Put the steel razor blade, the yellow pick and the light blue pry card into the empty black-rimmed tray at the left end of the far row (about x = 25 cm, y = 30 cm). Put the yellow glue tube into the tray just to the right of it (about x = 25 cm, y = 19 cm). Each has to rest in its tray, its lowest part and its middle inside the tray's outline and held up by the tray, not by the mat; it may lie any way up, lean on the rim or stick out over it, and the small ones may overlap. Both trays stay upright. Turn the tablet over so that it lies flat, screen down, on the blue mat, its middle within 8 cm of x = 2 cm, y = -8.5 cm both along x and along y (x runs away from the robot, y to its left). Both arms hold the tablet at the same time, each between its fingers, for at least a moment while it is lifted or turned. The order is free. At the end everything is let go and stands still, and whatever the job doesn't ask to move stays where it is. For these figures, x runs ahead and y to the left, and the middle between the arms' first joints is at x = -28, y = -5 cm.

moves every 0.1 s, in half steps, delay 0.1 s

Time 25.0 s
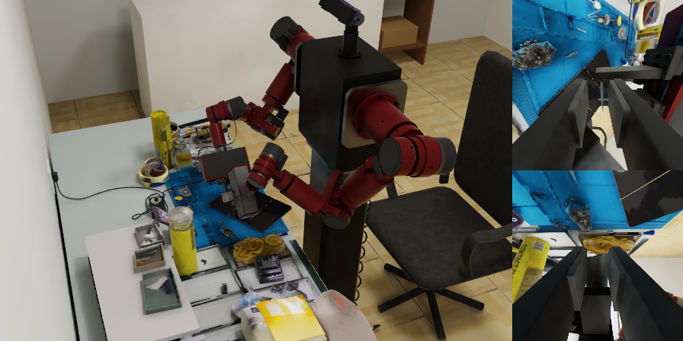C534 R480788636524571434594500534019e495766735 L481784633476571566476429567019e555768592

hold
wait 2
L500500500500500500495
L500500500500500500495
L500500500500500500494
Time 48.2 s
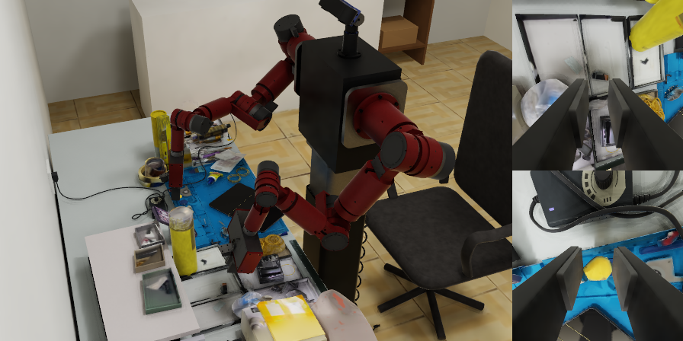C534 R431805663492598484495516599028e484748721 L480788559467593513480479596018e550766567

R521498478485534488500e506514506
R523498476486536486500e506512506
R527496473486538486500e508514507
R528496474486538485500e508516507
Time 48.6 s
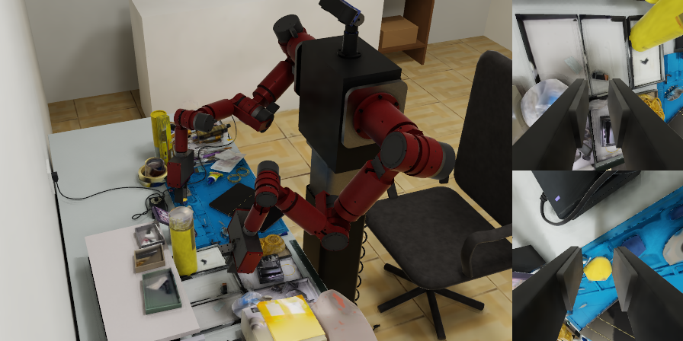C534 R436805657495596474528527592028e486751723 L480788559467593513480479596018e550766567

R528496474487538483500e508514507
R528494476485540482500e509516510
R532492475486540480500e511518510
R534492476487538478500e509516510
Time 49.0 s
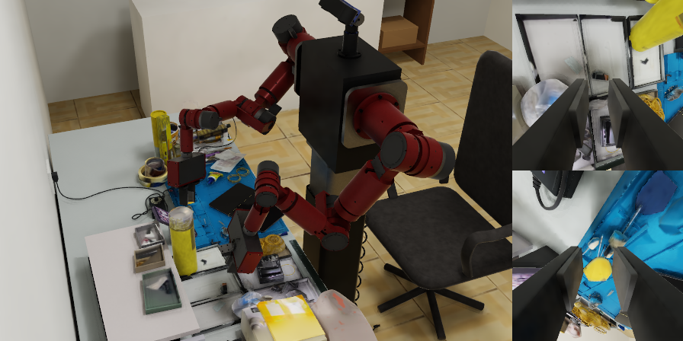C534 R442803652499594465555529578028e488754724 L480788559467593513480479596018e550766567

R534490476487538478500e509516510
R535490479489538477500e509516510
R537490479490536475500e510514508
R537488479489536473500e512514508
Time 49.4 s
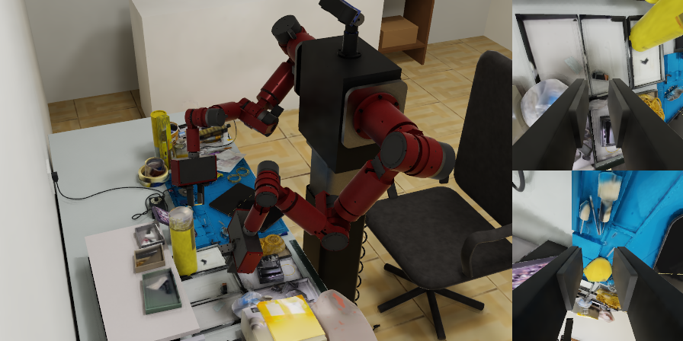C534 R450801647503590456581523554028e490757726 L480788559467593513480479596018e550766567

R537488479490536473500e512514508
R538486482491536471500e511514510
R540486484491532471500e511514510
R538486484493530472500e510514508
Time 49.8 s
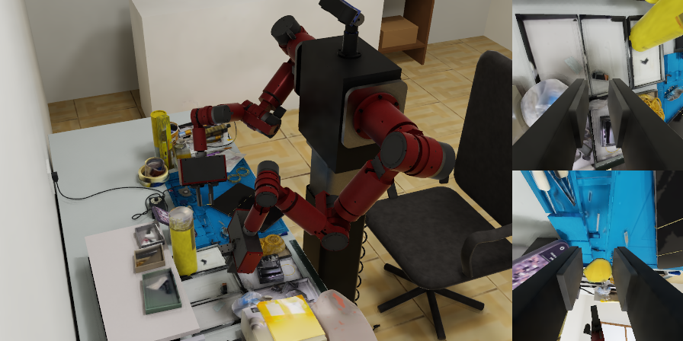C534 R459797642510584447597504525028e492761728 L480788559467593513480479596018e550766567

R537486486495530473500e510512508
R536486488495528473500e509512510
R536486488495526473500e510512508
R535484491497524473500e510510508
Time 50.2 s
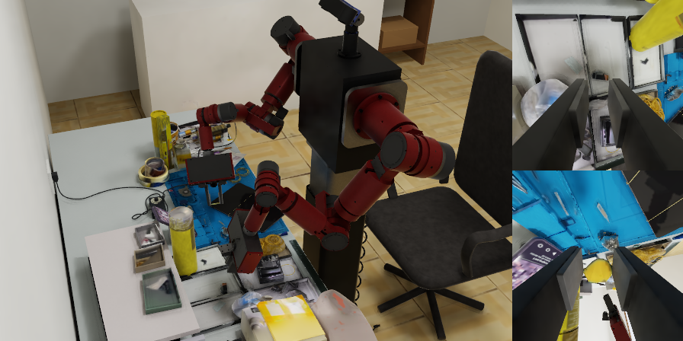C534 R466794639515580442599486505028e494763730 L480788559467593513480479596018e550766567

R534484493497522473500e510510508
R531486492498520476500e510510508
R528488493497518478500e508508507
R525488494499516480500e508508507
